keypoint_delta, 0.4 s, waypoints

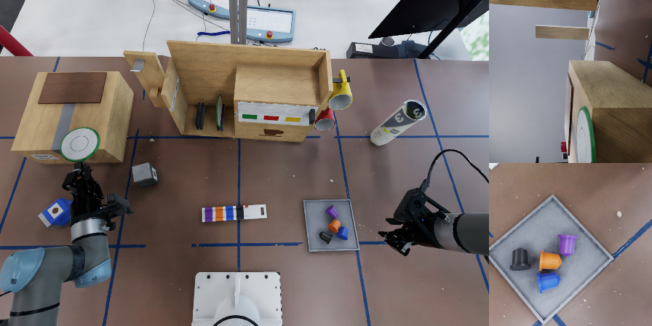R 412 658 50, -14 98 11, 64 0 77, 43. L -469 651 218, -37 11 92, 7 99 -9, 30. Camera 811, 2 94 34, 100 -2 0

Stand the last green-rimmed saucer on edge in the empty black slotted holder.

R500500500503500504497500497 L484523513498490502502498500
